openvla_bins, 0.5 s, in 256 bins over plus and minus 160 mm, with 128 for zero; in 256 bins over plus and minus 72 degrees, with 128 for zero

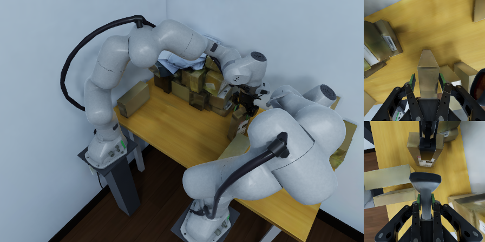R 418 41 1166, -25 41 88, 71 -54 45, 32. L 303 -36 1276, -1 65 76, 62 60 -50, 71. Camera 1113, 0 -65 -76

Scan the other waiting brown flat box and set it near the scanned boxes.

128 128 128 128 128 128 1 120 100 94 128 127 127 206
